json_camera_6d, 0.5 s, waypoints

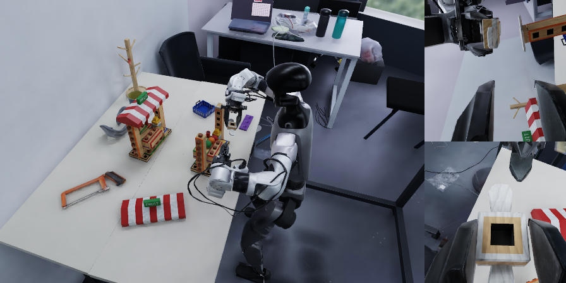R 73 -58 1063, -11 94 -33, -98 -16 -12, 31. L 44 25 1009, 18 -68 71, -22 68 70, 25. Camera 972, 0 -72 -70
{"right": {"position": [0.073, -0.058, 1.063], "rotation": [0.170, -0.312, -0.935, -0.979, -0.158, -0.125], "gripper": 0.031}, "left": {"position": [0.044, 0.025, 1.009], "rotation": [0.960, 0.277, 0.028, -0.217, 0.680, 0.700], "gripper": 0.025}}

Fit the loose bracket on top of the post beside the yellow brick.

{"right": {"position": [0.060, -0.034, 1.062], "rotation": [0.190, -0.218, -0.957, -0.980, -0.094, -0.174], "gripper": 0.020}, "left": {"position": [0.051, 0.018, 1.021], "rotation": [0.961, 0.278, -0.008, -0.191, 0.680, 0.708], "gripper": 0.024}}
